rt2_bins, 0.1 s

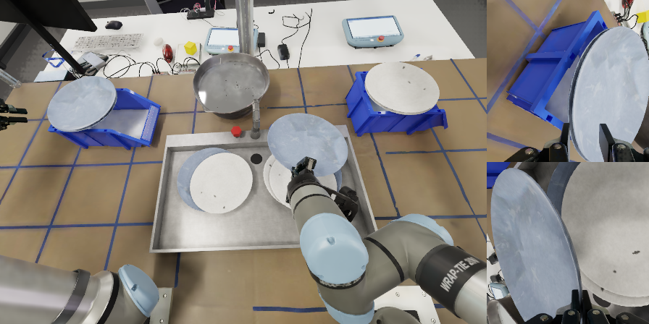R 421 -130 179, 66 -7 -75, -68 35 -64, 5. L 626 713 229, 43 -54 -72, 44 -57 69, 31. Camera 227 -10 687, 41 4 -91, -2 -100 -6

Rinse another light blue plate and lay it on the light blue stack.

0 147 117 144 123 129 126 254 128 128 128 128 128 128 165
